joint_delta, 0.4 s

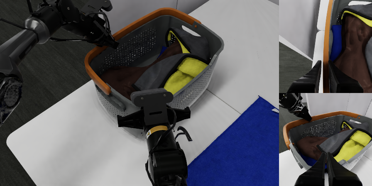R joints 53 157 -155 0 25 0, 436 281 204, 55 76 -35, 81 -59 0, 3. L joints 31 120 -105 -24 48 35, 510 526 191, 61 3 -79, 8 -100 2, 14. Camera 140 4 769, 41 43 -80, 72 -69 0

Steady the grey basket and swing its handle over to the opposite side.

R497520495501523495499 L499500497508499494486
